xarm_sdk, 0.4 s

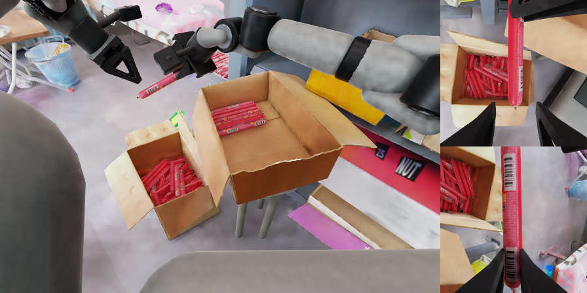R 585 161 591, 31 60 -74, 53 53 66, 14. L 530 256 615, 16 -47 -87, -79 -59 17, 39. Base. Camera 64 58 864, 69 0 -72, -1 -100 0
right.set_servo_cartesian([584.9, 161.2, 591.4, 138.1, -8.6, 142.8])
right.set_gripper_position(130)
left.set_servo_cartesian([529.7, 256.2, 615.2, 168.7, -27.8, -47.7])
left.set_gripper_position(364)
base.move(0.0, 0.0, 0.0)

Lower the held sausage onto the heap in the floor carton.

right.set_servo_cartesian([584.7, 161.1, 591.2, 138.2, -8.6, 142.8])
right.set_gripper_position(67)
left.set_servo_cartesian([541.7, 230.8, 591.1, 169.3, -28.7, -49.2])
left.set_gripper_position(381)
